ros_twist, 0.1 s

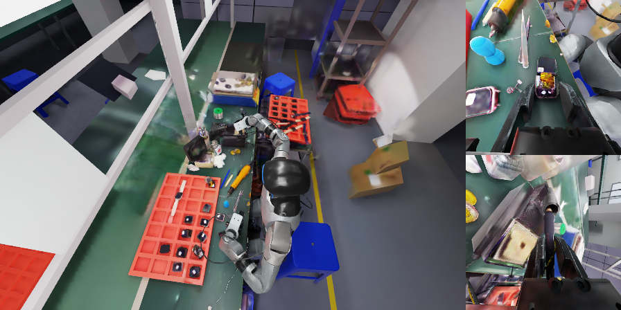R 230 -519 170, 69 -35 -64, 45 -49 75, 14. L 149 21 10, -22 -73 -65, -96 28 0, 36. Camera 141 293 974, 8 -58 -81, -99 -14 0

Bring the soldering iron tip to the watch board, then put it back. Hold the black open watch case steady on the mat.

right_twist: {linear: {x: -0.093, y: -0.006, z: 0.038}, angular: {x: -0.03, y: -0.02, z: 0.04}}
right_gripper: {position: 0.000}
left_twist: {linear: {x: 0.000, y: 0.000, z: 0.000}, angular: {x: 0.00, y: 0.00, z: 0.00}}
left_gripper: {position: 0.026}
